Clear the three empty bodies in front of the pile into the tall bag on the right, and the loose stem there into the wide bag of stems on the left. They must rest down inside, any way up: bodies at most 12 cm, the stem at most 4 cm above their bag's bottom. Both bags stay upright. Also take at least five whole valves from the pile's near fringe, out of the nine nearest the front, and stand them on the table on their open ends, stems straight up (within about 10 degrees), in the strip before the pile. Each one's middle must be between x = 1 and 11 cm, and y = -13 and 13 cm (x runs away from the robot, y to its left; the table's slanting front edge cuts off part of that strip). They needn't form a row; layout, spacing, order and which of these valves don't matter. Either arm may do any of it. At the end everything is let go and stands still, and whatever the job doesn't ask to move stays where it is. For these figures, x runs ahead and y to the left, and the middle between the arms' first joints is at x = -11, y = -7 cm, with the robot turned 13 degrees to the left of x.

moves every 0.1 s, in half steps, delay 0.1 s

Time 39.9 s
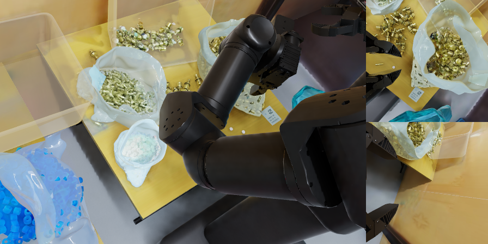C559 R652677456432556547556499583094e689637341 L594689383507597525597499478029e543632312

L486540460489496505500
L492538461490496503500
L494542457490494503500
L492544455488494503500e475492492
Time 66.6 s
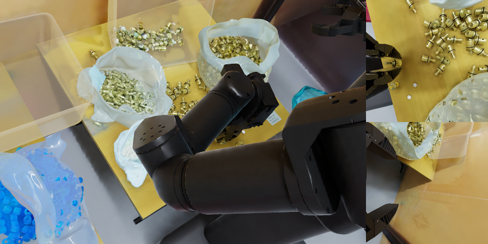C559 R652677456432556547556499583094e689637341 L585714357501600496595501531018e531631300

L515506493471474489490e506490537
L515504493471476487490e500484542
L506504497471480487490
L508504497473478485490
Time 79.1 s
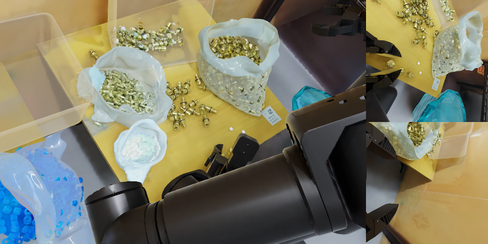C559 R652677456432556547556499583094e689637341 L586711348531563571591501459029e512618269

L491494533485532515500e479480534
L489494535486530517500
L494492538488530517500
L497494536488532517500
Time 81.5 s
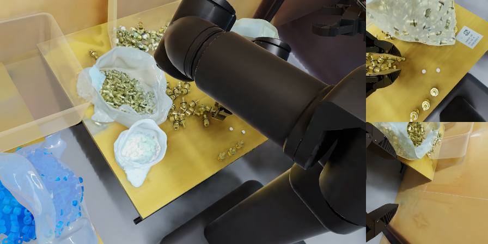C559 R652677456432556547556499583094e689637341 L582713380500599516475516405029e528598338

L493500511505512511500e503516494
L495504506503512508500
L497502512505514511500
L495500512505512509500
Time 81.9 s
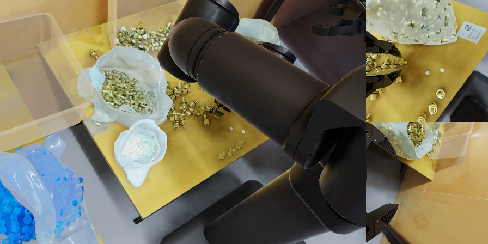C559 R652677456432556547556499583094e689637341 L581713383495598520464517408029e530599338

L495500508502506504500e497510492
L494500503e493512487
L498504496
L500500498
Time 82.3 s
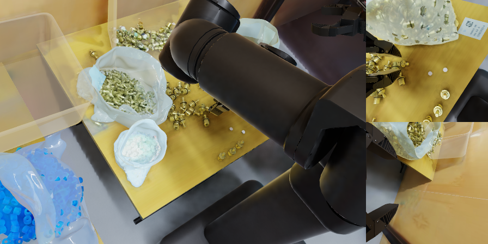C559 R652677456432556547556499583094e689637341 L580713384492597522460517410029e531600338

hold
hold
hold
L498512502500500500496
L498524502
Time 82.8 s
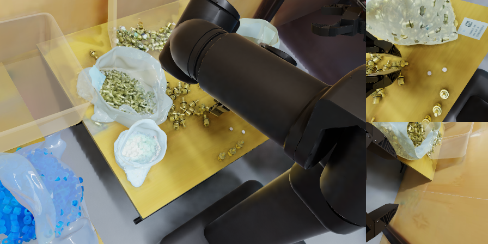C559 R652677456432556547556499583094e689637341 L580714384493597521460517410029e531601338

L500528500500502500500
L504524500e502536480
L502522502e501540474
L502526496
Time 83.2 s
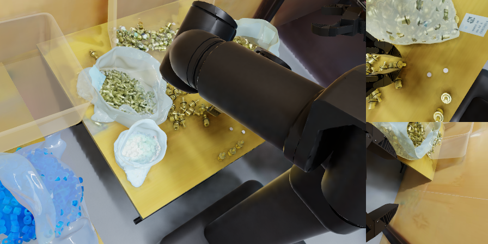C559 R652677456432556547556499583094e689637341 L580718385493597522458517411026e532604336

L504516498
L504508500
L504504500500500500483e498522482
L502504500500500500483e496524480
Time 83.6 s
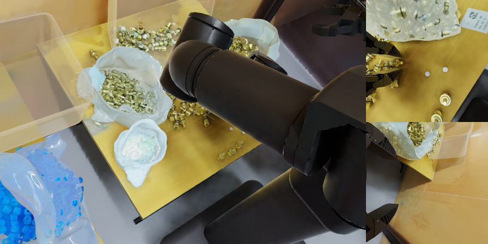C559 R652677456432556547556499583094e689637341 L580720385492597522459517410023e532608334

L501506494498498498488
L501506494498500500490
L499488490500500500490
L497468488500500500490e477500484
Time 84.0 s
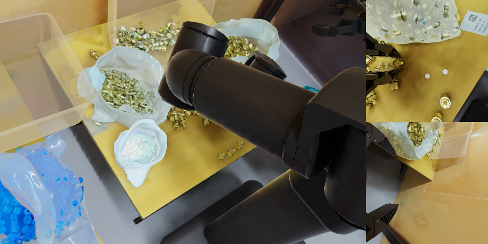C559 R652677456432556547556499583094e689637341 L581720386493597522459517410019e531610332

L495456491e472496481
L497456494
L500474496
L500490504
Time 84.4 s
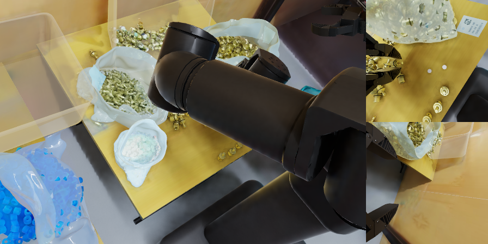C559 R652677456432556547556499583094e689637341 L580713383493597522459517410019e527609330

hold
hold
L499500488495488493490
L499502474491478485490
L500506462490474479490
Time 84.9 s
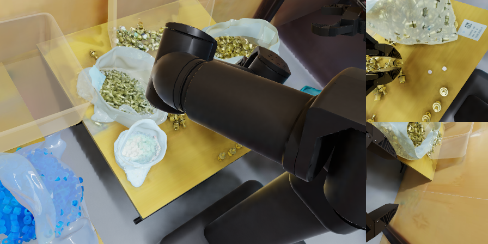C559 R652677456432556547556499583094e689637341 L580712382495598520464517408019e525609328

L500506456490472475490
L500504456491470473490
L502504458493468473490
L504504458495470473490e479532424
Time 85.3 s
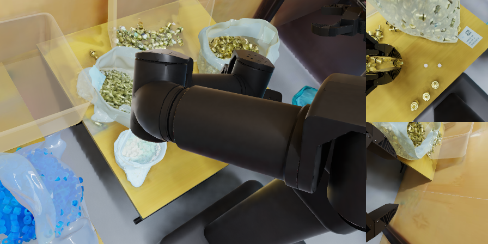C559 R652677456432556547556499583094e689637341 L579713374509599514487515402019e519613316

L504506456495470473490
L502506456497470474490
L504504458499470474490
L502504456501470474490
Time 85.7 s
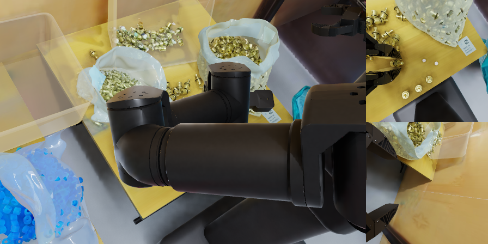C559 R652677456432556547556499583094e689637341 L579714366524596515512513402019e515618300

L504506456503470472490
L502506456503470472490
L500506456505470474490
L500504458506470477490
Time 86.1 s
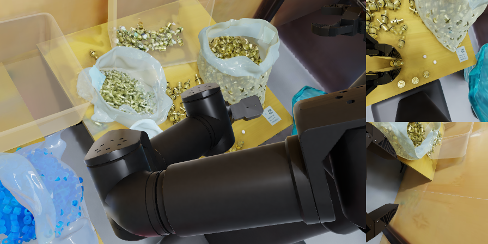C559 R652677456432556547556499583094e689637341 L579715358538589525535511407019e512619282

L500506456506470477490
L500506456508470477490
L498508454508468477490
L496510455508470479490
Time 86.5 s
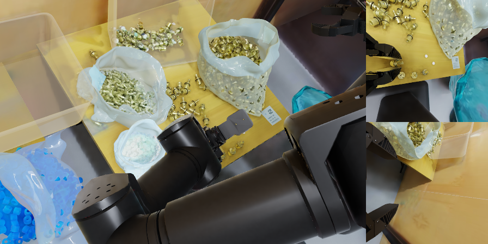C559 R652677456432556547556499583094e689637341 L579715350545579541557510418019e512617267

L498512460508476483490
L497512468505482486490
L498512476505486490490
L498512482505488494490e514504475
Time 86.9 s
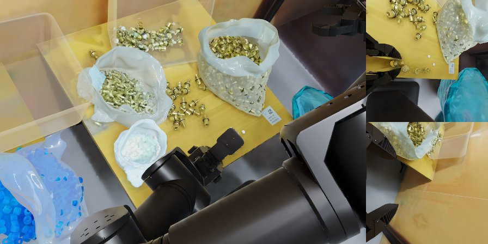C559 R652677456432556547556499583094e689637341 L579716344547571553570507429019e514616257

L500514482503490494490e516506479
L499510488502492496490
L499512492
L502512496500498496490
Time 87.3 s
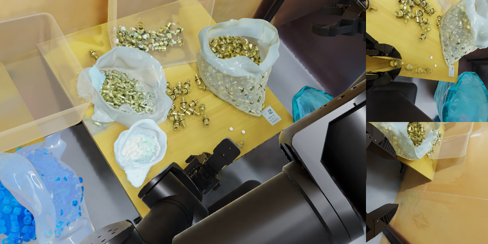C559 R652677456432556547556499583094e689637341 L578718342545568558575506434019e516616254

L500514496502498496490
L499514494
L497512490
L497512490
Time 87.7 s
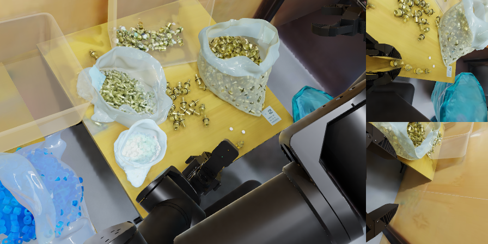C559 R652677456432556547556499583094e689637341 L579718343547565560575506435019e517618254

L497512490
L495512489
L495512489
L497512490
L497510490
L495510489
L497512490
L497512490
L497510490
L495510489
L497510490496500502514
L497510490496500502512
L497508492498500502508
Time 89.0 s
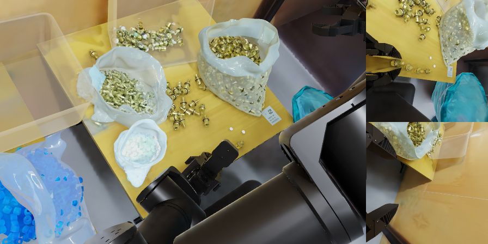C559 R652677456432556547556499583094e689637341 L578719342546566559576506435024e517618254

L502496502
L498476500
L494458495
L493452509500494500500
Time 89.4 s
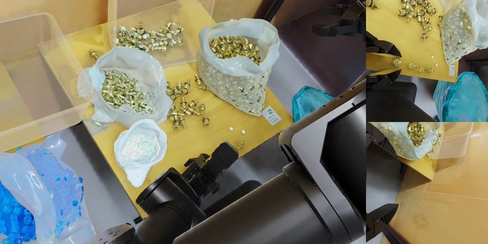C559 R652677456432556547556499583094e689637341 L578718340546567559575506435029e516616253

L493452527502490500500
L498468546504486502500
L495488554504484502500
L502494560506484501500
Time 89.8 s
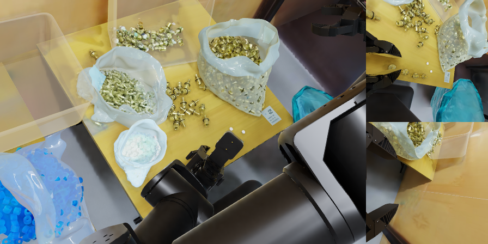C559 R652677456432556547556499583094e689637341 L576711345540567562581507441029e515614253

L498498560506484503500
L496500558504484504500
L497500556502484504500
L498500558504484502500e531534515
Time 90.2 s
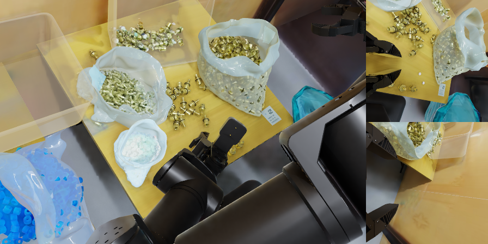C559 R652677456432556547556499583094e689637341 L576712356530567568587510451029e519620256

L496500560504484502500e533534515
L497502554502482502500
L497500556504482502500
L499502556504484502500
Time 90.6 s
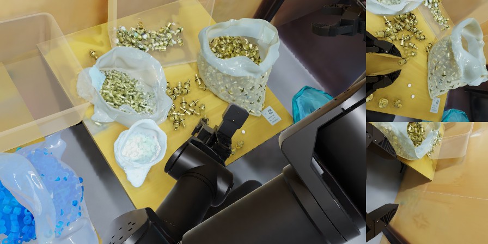C559 R652677456432556547556499583094e689637341 L575712368520566573592513463029e524627260

L499504552502484502500
L499500534500490502500
L497498532502492502500
L495498536502490502500
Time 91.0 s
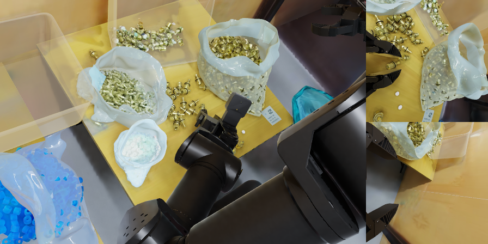C559 R652677456432556547556499583094e689637341 L575713376512565575595515471029e530632265

L498496536502490502500
L495496526502494502500
L496498522502494500500
L496498522502494502500
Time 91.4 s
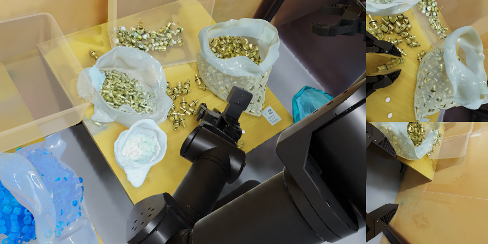C559 R652677456432556547556499583094e689637341 L575713381507565576596516477029e533634268

L498496520502496500500
L498498520500496500500
L496498522500494502500
L498494522
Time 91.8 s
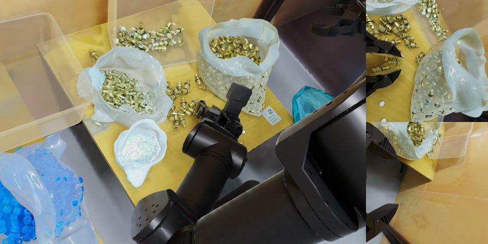C559 R652677456432556547556499583094e689637341 L575714384504565576597517480029e535635270

L497496512
L495496508e508504497
L499498506e508504497
L502498502
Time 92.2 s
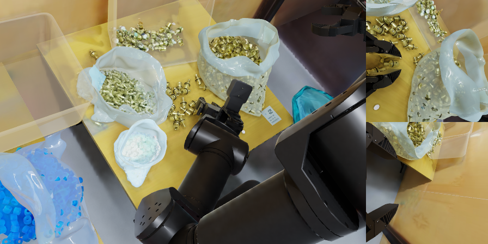C559 R652677456432556547556499583094e689637341 L574713386503565576597518481029e536636271

hold
hold
L502504504504498498500
L503512506
L502520500
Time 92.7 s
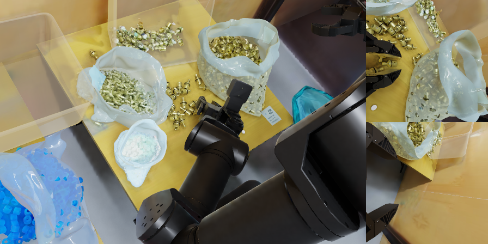C559 R652677456432556547556499583094e689637341 L574714387503564577597517482029e537637271

L500514500
L498512500
L500512500
L500512502
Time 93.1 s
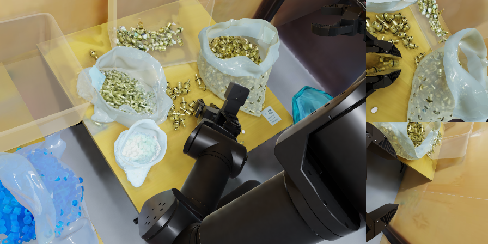C559 R652677456432556547556499583094e689637341 L574717386502564577597517483029e538637272

L500512502
L498510502
L498506502
L500502502502502500479
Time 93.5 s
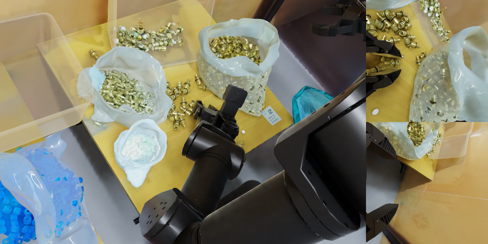C559 R652677456432556547556499583094e689637341 L574719386503564577597517483029e539638272

L502500502502502500479
L500500502502500500485
L498500502500500500491
L502482500500500500491
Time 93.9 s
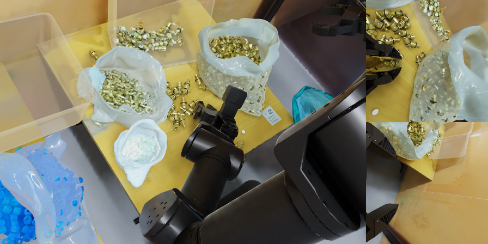C559 R652677456432556547556499583094e689637341 L574719387503563578597517482018e539637272

L506462499500500500491
L506452501
L508452501
L506472501
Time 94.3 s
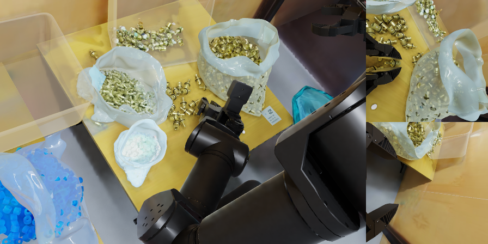C559 R652677456432556547556499583094e689637341 L575713386503563577597517482018e537637271

L502490500
hold
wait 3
L505502492492488499490
L507504487484478500490
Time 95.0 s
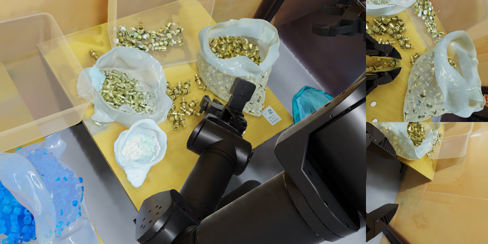C559 R652677456432556547556499583094e689637341 L575711386501564576597517484018e538637270

L521500486482474496490
L518500484480472496490
L518502482478472494490
L516502483478470494490
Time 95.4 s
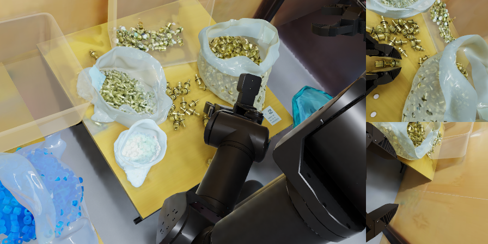C559 R652677456432556547556499583094e689637341 L577712382488575565599515501018e547640272

L514504483478470494490
L518504482477472492490
L514506479475472490490
L514506481477472488490
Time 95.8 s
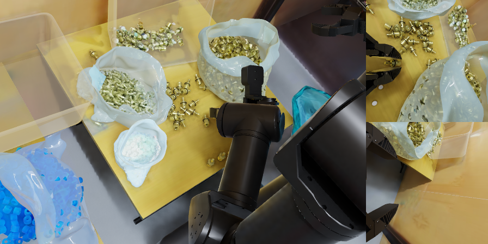C559 R652677456432556547556499583094e689637341 L580712378480585548597512519018e562643275

L512508479475472488490
L514510477473474487490e539500536
L514508481473476485490e508500541
L506506484475478488490
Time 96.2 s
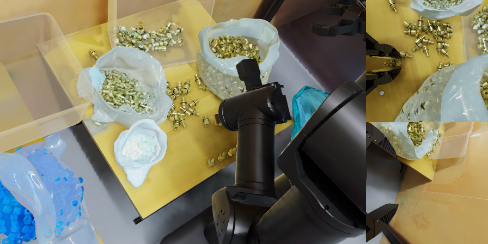C559 R652677456432556547556499583094e689637341 L584714372481595526593509536018e572643282

L507504491475478486490
L509506487473480483490
L505504488473482483490
L509512491484484478490
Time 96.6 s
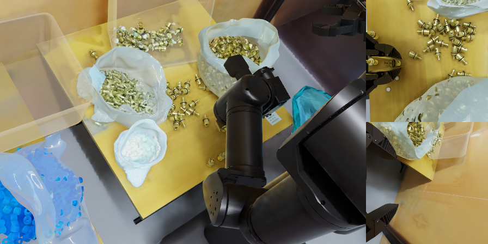C559 R652677456432556547556499583094e689637341 L587715368491599505587505549018e569643289

L502508496493490487490
L496494500488496501490
L505494492478492494490e317452585
L510494485467486485490e312446598
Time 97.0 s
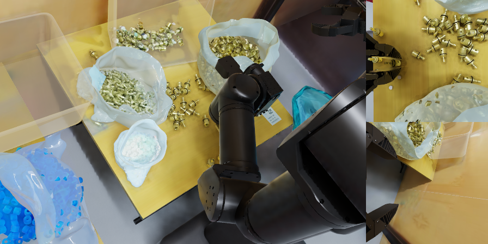C559 R652677456432556547556499583094e689637341 L590715368502600500584499554018e565642293

L478512462457486490490e355446588
L462524456457484490490e422460561
L482514482471486485490
L507506489476486478490
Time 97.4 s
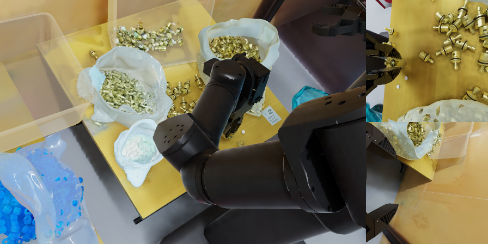C559 R652677456432556547556499583094e689637341 L591716363516596476578502562019e544635306

L507508491482488482490
L500512496487492487490e485482529
L504510496489494489490e481478530
L490514499494498497490
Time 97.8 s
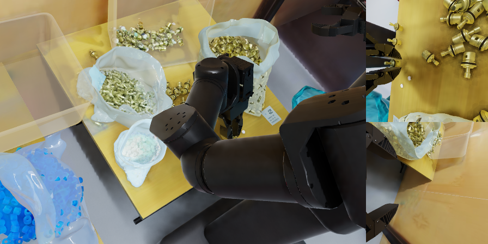C559 R652677456432556547556499583094e689637341 L594717360532588466573500568019e543633310

L494516499496498500490
L500512500
L500506502e488488515
Le485488513
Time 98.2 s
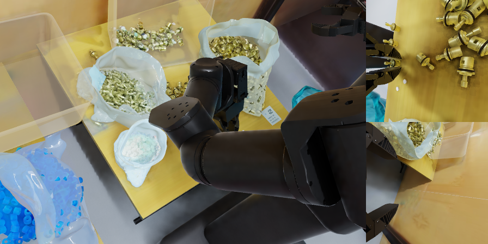C559 R652677456432556547556499583094e689637341 L593720360534587464572501569019e543632313

L492502503
L498500502
hold
hold
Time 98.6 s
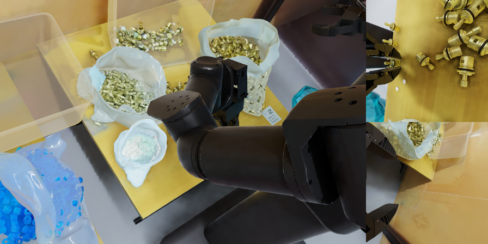C559 R652677456432556547556499583094e689637341 L593720360533587464572501569019e541630314

L498500502500500500514
L498498502500500498512
L500498502500500498509
Le483484512
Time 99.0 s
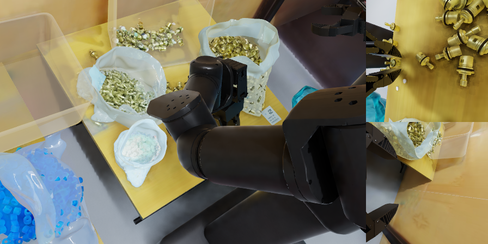C559 R652677456432556547556499583094e689637341 L593720360534587464572501569027e540630315

L496478504e467478509
L483456504
L494440501
L496436498
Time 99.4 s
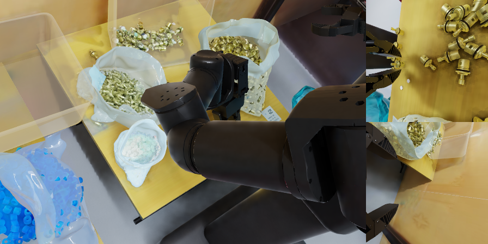C559 R652677456432556547556499583094e689637341 L591714360533587463573501569029e535627315

L491420487e437468486
L486404479e425458483
L482416478
L492434479
